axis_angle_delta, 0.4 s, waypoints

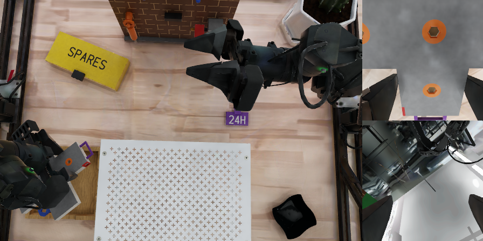R 49 -26 318, 2 99 12, -79 -6 61, 75. L -131 240 122, -9 -33 -94, 75 60 -28, 61. Camera -116 -12 742, 14 0 -99, 3 -100 0

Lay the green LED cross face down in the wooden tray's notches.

right gripper: 7.6
left position: -3.6 -0.2 -4.1; rotation: 0.20 -0.37 -0.91 30.7; gripper: 2.0
